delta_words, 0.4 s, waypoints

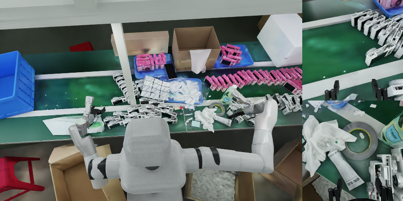R 545 1112 515, -27 92 27, 80 5 60, 70. L -394 1097 564, 11 59 80, 99 2 -15, 70. Camera 1216, -2 87 49, 100 2 0

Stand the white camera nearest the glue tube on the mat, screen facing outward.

R right 56 up 9 near 9 tipnear 4 cw 1 tipright 7
